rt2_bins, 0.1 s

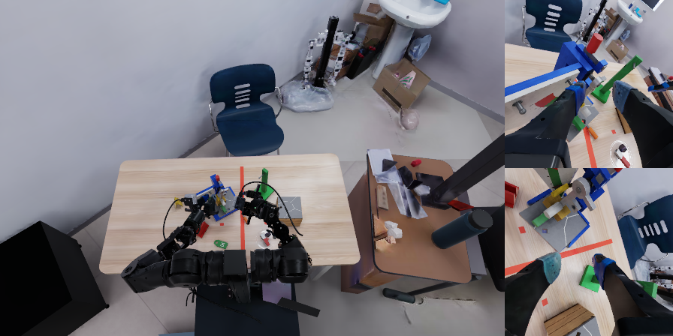R 319 -5 249, 58 51 -63, 81 -29 51, 33. L 324 124 277, 88 -41 -24, -27 -85 45, 28. Camera -178 -35 1368, 50 -1 -87, -3 -100 0

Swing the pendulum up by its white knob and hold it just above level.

0 137 139 136 132 146 123 153 124 124 121 114 131 139 178
